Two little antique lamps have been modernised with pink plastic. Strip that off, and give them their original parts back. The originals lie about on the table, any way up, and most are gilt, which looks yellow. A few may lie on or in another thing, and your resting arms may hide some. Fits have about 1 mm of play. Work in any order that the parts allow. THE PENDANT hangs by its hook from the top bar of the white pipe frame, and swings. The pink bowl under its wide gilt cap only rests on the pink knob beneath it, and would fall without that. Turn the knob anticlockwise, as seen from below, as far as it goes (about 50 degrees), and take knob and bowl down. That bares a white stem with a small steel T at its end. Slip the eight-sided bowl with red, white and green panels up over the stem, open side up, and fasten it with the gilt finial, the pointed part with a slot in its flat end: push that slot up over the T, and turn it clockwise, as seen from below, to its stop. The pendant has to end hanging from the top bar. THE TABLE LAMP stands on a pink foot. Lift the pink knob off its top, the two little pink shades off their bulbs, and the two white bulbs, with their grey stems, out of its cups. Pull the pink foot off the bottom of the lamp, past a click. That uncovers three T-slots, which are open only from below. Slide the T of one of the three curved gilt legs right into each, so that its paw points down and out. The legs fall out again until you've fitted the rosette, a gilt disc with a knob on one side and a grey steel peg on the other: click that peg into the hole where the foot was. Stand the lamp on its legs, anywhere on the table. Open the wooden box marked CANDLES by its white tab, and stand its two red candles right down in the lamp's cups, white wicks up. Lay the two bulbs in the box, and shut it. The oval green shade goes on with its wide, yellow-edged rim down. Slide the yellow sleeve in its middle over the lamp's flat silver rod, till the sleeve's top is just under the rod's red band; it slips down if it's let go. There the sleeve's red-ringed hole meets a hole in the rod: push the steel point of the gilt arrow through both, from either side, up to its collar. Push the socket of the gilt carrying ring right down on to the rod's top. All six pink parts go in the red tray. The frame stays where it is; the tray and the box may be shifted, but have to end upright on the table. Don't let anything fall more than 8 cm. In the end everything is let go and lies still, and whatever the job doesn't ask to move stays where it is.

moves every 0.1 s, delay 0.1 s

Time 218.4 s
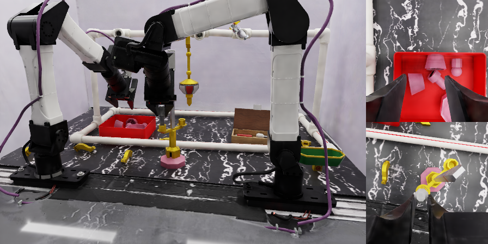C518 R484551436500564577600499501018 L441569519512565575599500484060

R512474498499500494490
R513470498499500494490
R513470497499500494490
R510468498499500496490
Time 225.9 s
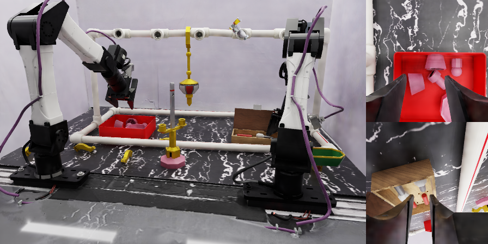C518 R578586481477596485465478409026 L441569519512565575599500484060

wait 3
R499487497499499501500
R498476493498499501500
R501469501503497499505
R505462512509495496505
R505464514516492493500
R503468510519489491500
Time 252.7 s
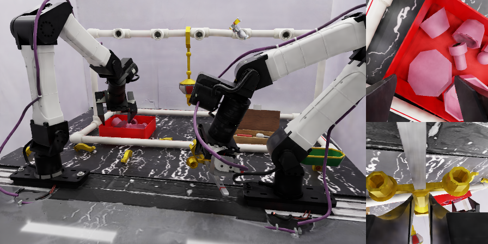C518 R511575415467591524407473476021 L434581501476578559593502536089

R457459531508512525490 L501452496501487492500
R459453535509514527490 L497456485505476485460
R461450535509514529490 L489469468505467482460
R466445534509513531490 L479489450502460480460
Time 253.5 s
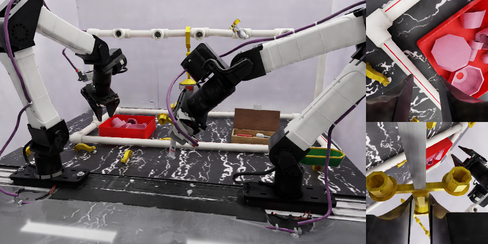C518 R494553431439565545424436488021 L427572484470583547564481575039

R480420528510510540490 L480520449497459482500
R484420526510509539490 L483519457497464484500
R487419525510509539490 L487519463497469487500
R490424523510507535490 L490519470496477490500
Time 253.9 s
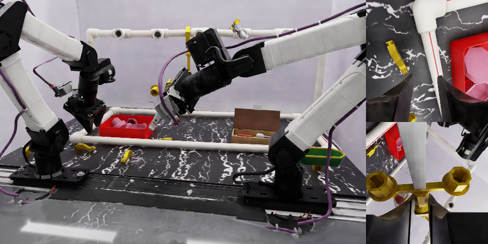C518 R489538438428543555443419489021 L420578471467587536530474592038

R493430520509506533490 L492518474494482493500
R495443517508505526490 L496512481495488495500
R496455513506504521490 L499506487496493496500
R496467508505502515490 L501503489496496497500
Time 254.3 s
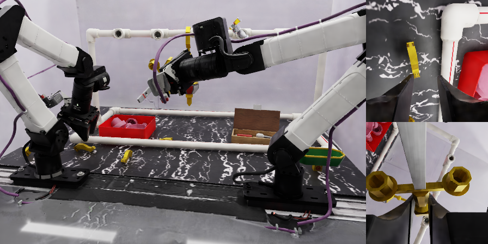C518 R487524444424523561461409486021 L417582466467590529513473596038

R497474505504502512490 L501502490496497498500
R498477504503501511490 L501502490496498498500
R498479504503501510490 L501502490496498498500
R498480503502500509490 L500502490496499498500
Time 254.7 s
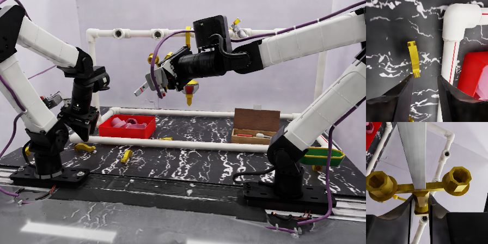C518 R487521445424518563465408485021 L418582466467590528511474596038

R498481503502500509490 L500501493
R498482502502500508490 L500500495
R498485501502500507490 L500500498
R498490500502499505490
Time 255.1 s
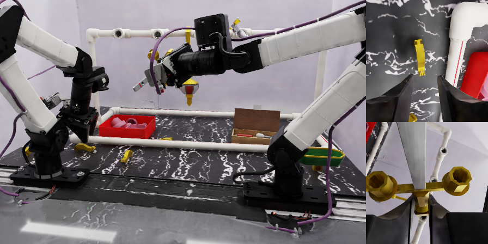C518 R487519445424514563469406484021 L418583464468591525509476597038

R498494500501499503490
R499498499
R499502499
R499503499
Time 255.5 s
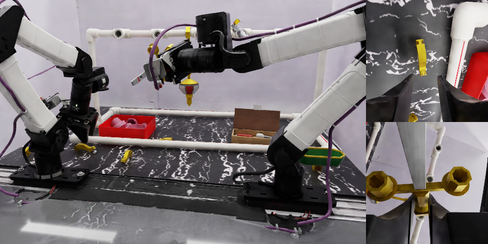C518 R486516446424510564473405483021 L418583463468592525509477597038

R499503499
R499503499
R500503499
R500503500
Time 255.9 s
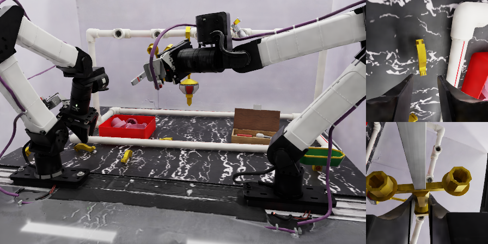C518 R486516445423510563474405483021 L418583463468592525509477597038

R500503500
R500503500
R501503500
R500502500
R501502500
R500503500
R501502500
R500502500
R500502500 L497506500496498502500
L493512500491497504500
L494511500492497504500
L494510502492497504500
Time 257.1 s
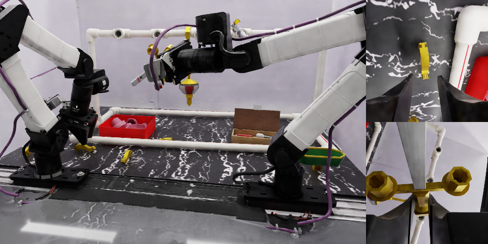C518 R486516445423511563473405483021 L417584463467592522508480598038

L497505505495498503500
L496504507495498503500
L496505506495498503500
L496504505495498503500
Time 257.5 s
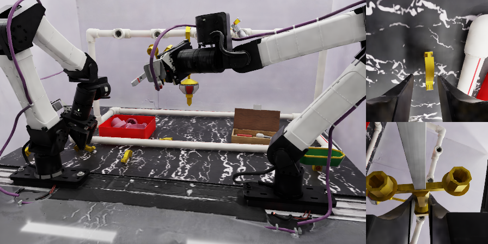C518 R486516445423511563473405483021 L415589462463592510506491599038

L496503505496499503500
L496504504495499503500
L496503504495499503500
L497501504497500502500
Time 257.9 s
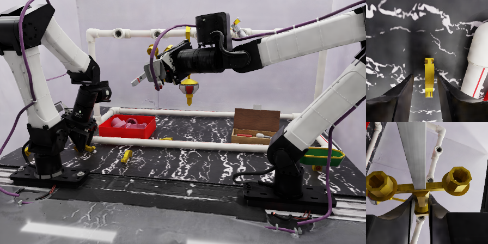C518 R486516445423511563473405483021 L414592462460592503503498600038

L498499504
L499497503
L499496503
L499496502
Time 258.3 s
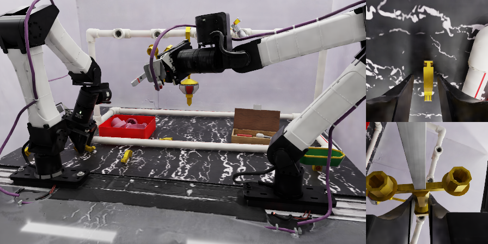C518 R486516445423511563473405483021 L413593463460592501502500600038

L499496502
L499497502
L499497502
L498498500
L498499499
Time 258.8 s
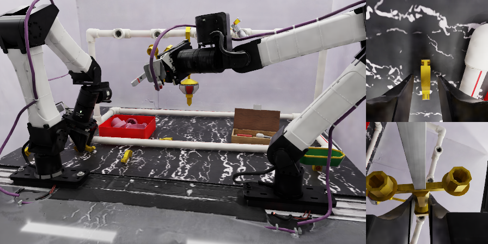C518 R486516445423511563473405483021 L414592464460592501503500600038

L499499498
L499500498
L499500498
hold
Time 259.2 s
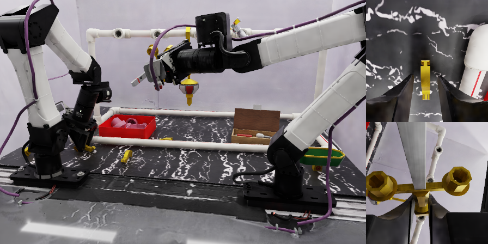C518 R486516445423511563473405483021 L413592464459591501504500600038

hold
L500500499500499500462
L500500500500499500462
L500500500500499500475
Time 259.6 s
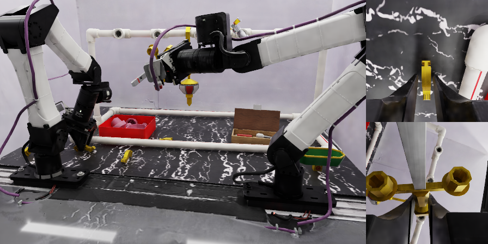C518 R486516445423511563473405483021 L413592463459591501504500600019

L500500500500500500489
L500500500500500500489
L500500500500500500489
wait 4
L498490494497500502490
L495480488495501503490
L495468500500505505490
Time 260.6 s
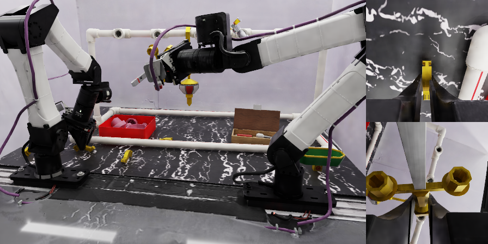C518 R486516445423511563473405483021 L413591463458591500504502600012

L496461513507509505490
L504462520514521508490
L511466520518532511490
L520469518520541514490
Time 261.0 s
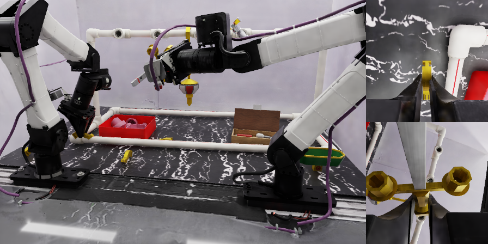C518 R486516445423511563473405483021 L413580467455589511512493599012

L523470520522544514490
L524471522524544516490
L526471523525545517490
L530467525527545518490
